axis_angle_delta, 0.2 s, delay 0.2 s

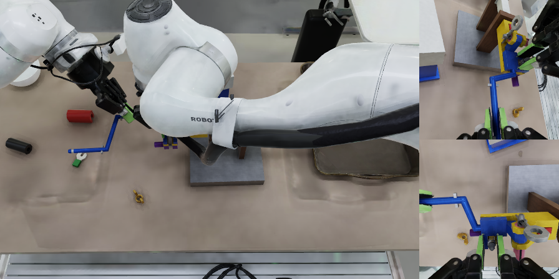R 412 73 174, 1 -1 -100, 3 -100 1, 19. L 470 170 154, -36 -61 -71, -86 -7 50, 10. Camera -13 -7 858, 51 -2 -86, -1 -100 2

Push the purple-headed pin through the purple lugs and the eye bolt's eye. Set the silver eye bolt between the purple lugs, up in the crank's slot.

right position: -0.1 0.1 -0.1; rotation: 0.65 0.76 -0.02 0.2; gripper: 2.0
left position: 0.5 -0.1 0.0; rotation: -0.13 0.28 -0.95 1.6; gripper: 0.0
